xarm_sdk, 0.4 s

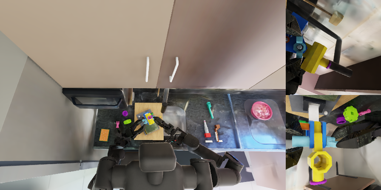R 373 -43 168, 63 76 -14, 14 7 99, 25. L 340 38 164, 57 -75 34, -78 -38 50, 45. Camera 77 58 1347, 39 -1 -92, 0 -100 1
right.set_servo_cartesian([372.5, -42.9, 167.6, 98.2, -3.6, 139.9])
right.set_gripper_position(227)
left.set_servo_cartesian([340.3, 38.1, 163.6, 55.7, -53.2, 66.1])
left.set_gripper_position(406)

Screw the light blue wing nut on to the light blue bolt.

right.set_servo_cartesian([372.7, -42.8, 167.6, 98.2, -3.6, 139.8])
right.set_gripper_position(0)
left.set_servo_cartesian([340.7, 38.2, 165.1, 55.2, -53.2, 66.5])
left.set_gripper_position(540)
